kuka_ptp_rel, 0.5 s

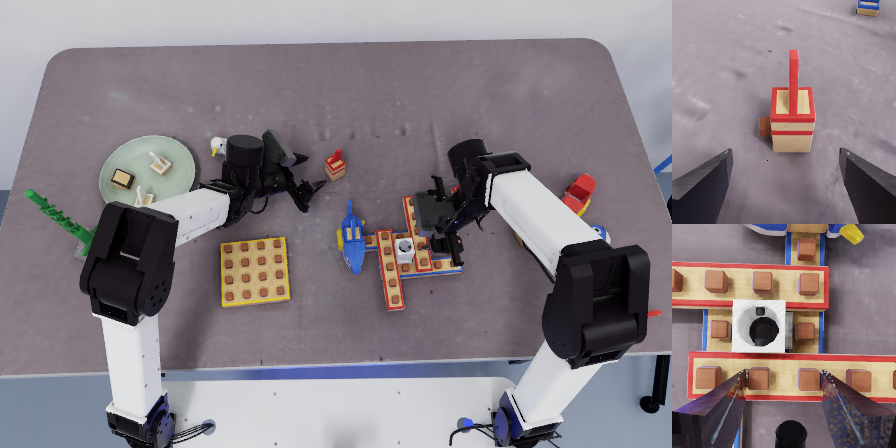R joints 10 107 77 -56 -22 -85, 336 -169 58, -4 39 -92, 99 10 0, 45. L joints -19 123 72 15 32 22, 483 44 48, 48 -72 -50, -83 -55 0, 66. Camera 2 5 866, 41 -1 -91, 0 -100 1

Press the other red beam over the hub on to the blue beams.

R: PTP_REL {A1 -0.07, A2 1.05, A3 -1.55, A4 1.04, A5 4.56, A6 -0.10}
R: GRIP(0.0)
L: GRIP(66.6)
